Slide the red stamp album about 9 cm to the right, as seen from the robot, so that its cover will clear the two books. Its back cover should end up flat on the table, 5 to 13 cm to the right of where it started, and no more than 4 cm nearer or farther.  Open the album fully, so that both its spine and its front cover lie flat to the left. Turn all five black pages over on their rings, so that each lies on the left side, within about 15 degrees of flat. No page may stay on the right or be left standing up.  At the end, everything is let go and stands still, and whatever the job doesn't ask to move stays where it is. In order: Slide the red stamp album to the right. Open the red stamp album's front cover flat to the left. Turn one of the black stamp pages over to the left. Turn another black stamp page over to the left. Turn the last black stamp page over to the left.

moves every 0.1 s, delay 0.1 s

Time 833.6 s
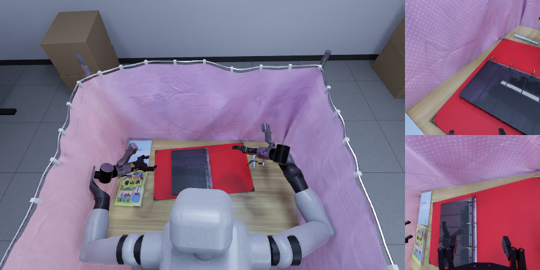C555 R539765411441562551575566506071e605740305 L423781404564556552563500423071e386747290

hold
hold
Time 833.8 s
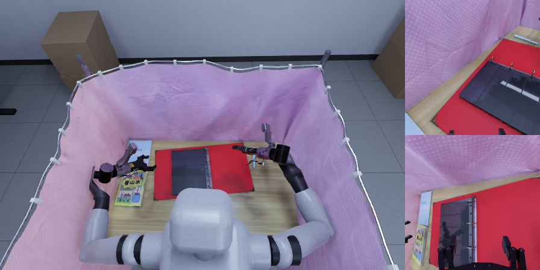C555 R539765411441562551575566506071e605740305 L423780404564556552563500423071e386747290

hold
hold
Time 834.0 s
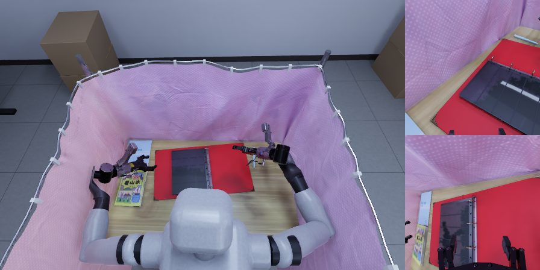C555 R539765411441562551575566506071e605740305 L423780404564556552563500423071e386747290

hold
hold
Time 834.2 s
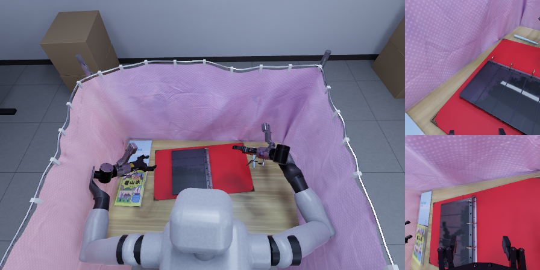C555 R539765411441562551575566506071e605740305 L423780404564556552563500423071e386747290

hold
hold
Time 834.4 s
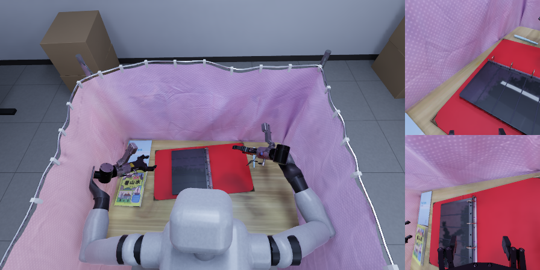C555 R539765411441562551575566506071e605740305 L423780404564556552563500423071e386747290

hold
hold
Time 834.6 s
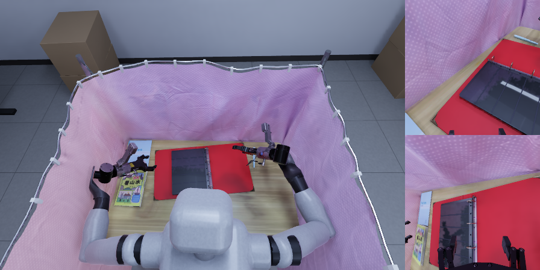C555 R539765411441562551575566506071e605740305 L423780404564556552563500423071e386747290

hold
hold
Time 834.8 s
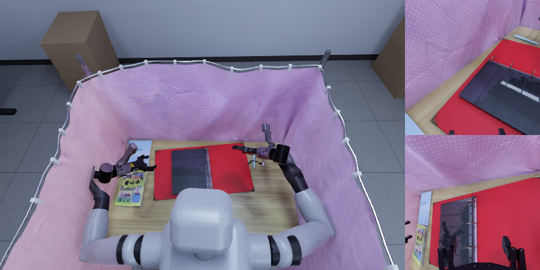C555 R539765411441562551575566506071e605740305 L423780404564556552563500423071e386747290

done
